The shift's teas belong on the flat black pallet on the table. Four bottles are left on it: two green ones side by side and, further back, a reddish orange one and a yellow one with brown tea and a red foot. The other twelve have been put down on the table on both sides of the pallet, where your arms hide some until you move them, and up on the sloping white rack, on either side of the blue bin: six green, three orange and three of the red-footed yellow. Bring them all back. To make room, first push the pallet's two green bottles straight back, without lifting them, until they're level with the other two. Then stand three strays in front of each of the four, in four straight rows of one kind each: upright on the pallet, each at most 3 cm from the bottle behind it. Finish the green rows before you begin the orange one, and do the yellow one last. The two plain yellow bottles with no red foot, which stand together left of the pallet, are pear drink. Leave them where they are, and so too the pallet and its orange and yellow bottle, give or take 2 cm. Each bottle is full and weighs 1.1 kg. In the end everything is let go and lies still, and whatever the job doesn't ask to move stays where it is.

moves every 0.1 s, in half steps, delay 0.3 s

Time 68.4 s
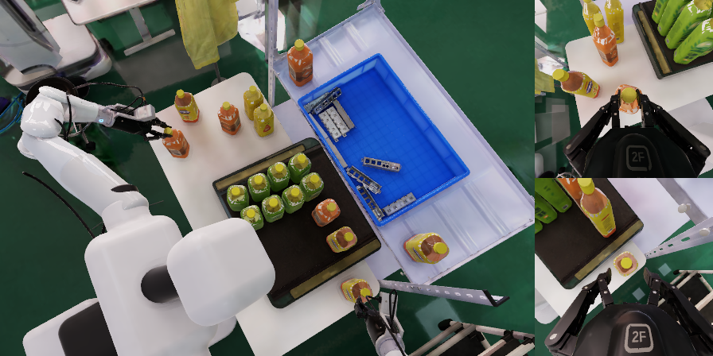C574 R586799229508591541598500481065e534675184 L405804385562578510516500401031e354695336

L555468415499556498490
L555470413499556498490
L552476410497556497490
L546478408497556497490
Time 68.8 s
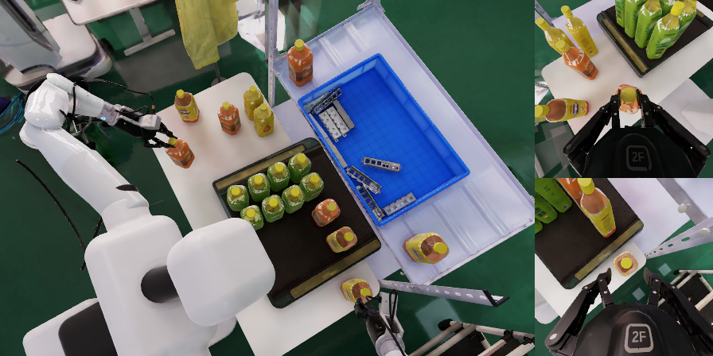C574 R586799229508591541598500481065e534675184 L413798370561578489483500401031e359690341

L545482412499556498490
L546482415499556498490
L543484418497556497490
L542486422497558497490
